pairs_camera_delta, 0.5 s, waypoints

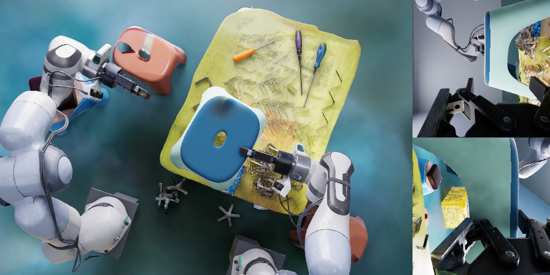R 116 42 1319, -95 -30 -1, 1 0 -100, 46. L -187 -133 1316, 87 49 0, -1 0 100, 88. Camera 1592, 0 0 -100

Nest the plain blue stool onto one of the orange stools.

R: position x=+2 y=+1 z=-1 rotation rx=+0.1 ry=-0.1 rz=+0.1 grip=-41 | L: position x=+169 y=+105 z=-2 rotation rx=+1.0 ry=+0.0 rz=+0.7
